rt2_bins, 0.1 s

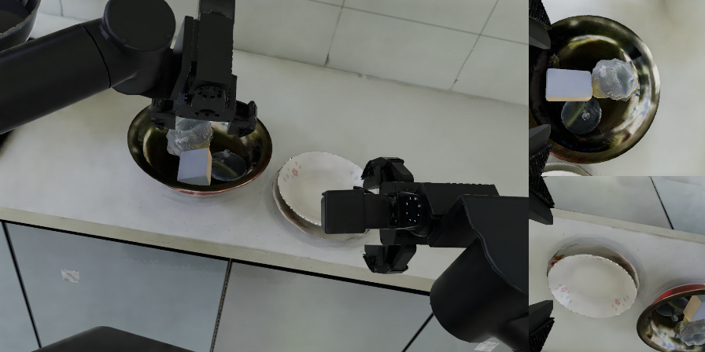R 512 -230 133, 59 14 -80, 78 18 60, 82. L 623 42 143, 45 7 -89, 14 -99 0, 82. Camera -18 -27 708, 71 -5 -70, 9 -98 17

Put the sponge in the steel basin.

0 128 128 128 128 128 128 1 128 128 128 128 128 128 0
